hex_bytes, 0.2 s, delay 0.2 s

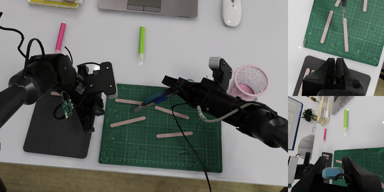R 98 749 377, -70 42 57, 54 84 5, 29. L -80 798 335, 34 94 3, 15 -2 -99, 0. Camera 853, 4 91 42, 100 -4 0

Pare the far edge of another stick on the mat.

800800800800800800FFF804832873813802814FFF
